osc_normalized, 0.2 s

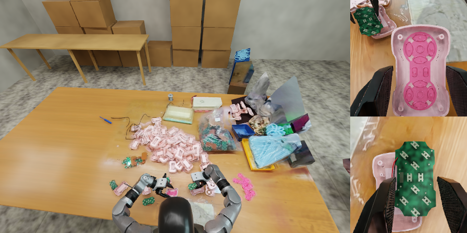R 285 -119 40, -14 56 -82, 98 20 -4, 38. L 237 32 87, -27 -80 -53, -96 29 6, 48. Camera -63 -5 1036, 69 -2 -72, -6 -100 -3

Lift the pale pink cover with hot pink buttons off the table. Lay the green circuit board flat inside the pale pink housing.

[-0.022, -0.037, -0.007, -0.005, 0.004, 0.015, 1.00, 0.007, 0.006, 0.019, -0.055, 0.033, 0.034, 0.89]
